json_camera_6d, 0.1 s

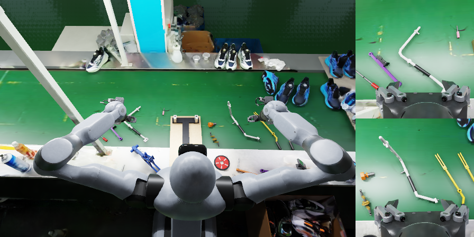R 488 17 1237, 9 19 98, 100 -3 -9, 90. L -318 18 1252, -4 18 98, 100 6 3, 90. Camera 1330, -1 -54 -84
{"right": {"position": [0.488, 0.017, 1.237], "rotation": [-0.010, -0.982, 0.188, 0.996, -0.026, -0.087], "gripper": 0.090}, "left": {"position": [-0.318, 0.018, 1.252], "rotation": [0.050, -0.981, 0.185, 0.998, 0.057, 0.033], "gripper": 0.090}}

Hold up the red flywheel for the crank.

{"right": {"position": [0.499, 0.021, 1.237], "rotation": [-0.006, -0.974, 0.224, 0.994, -0.029, -0.101], "gripper": 0.090}, "left": {"position": [-0.335, 0.015, 1.255], "rotation": [0.050, -0.972, 0.228, 0.996, 0.064, 0.056], "gripper": 0.090}}
